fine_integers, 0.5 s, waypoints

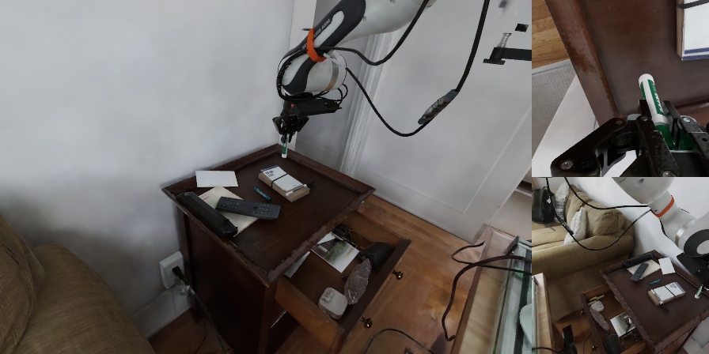R 731 -202 370, 17 -5 -98, 28 96 -1, 18. Camera 217 459 732, 57 -63 -53, -71 -70 8
73085,-20214,37021,4138,29342,-454,1800

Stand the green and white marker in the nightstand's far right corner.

74076,-19998,32798,3895,29448,-360,0
